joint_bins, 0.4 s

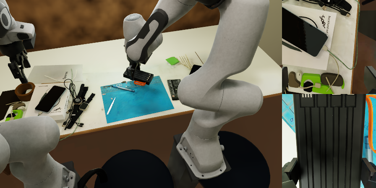R joints -27 16 45 -143 -25 152 124, 435 -141 79, 0 -1 -100, -77 64 -1, 65. L joints 0 -40 0 -155 1 112 45, 319 312 304, -4 2 -100, -100 1 5, 85. Camera -337 37 849, 62 -17 -76, -26 -96 0

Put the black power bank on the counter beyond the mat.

138 149 118 160 120 114 124 75 128 128 128 128 128 128 128 255
